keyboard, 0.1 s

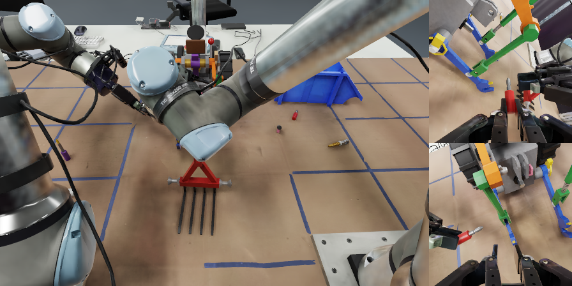R -116 438 527, -7 81 59, 95 23 -20, 26. L -196 431 571, 81 46 -37, 11 -73 -67, 14. Camera 562, 1 70 71, 100 -1 0

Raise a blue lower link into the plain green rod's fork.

R> f6 w1 q1 l1 x1 L> d4 f8 w5 e1 x14
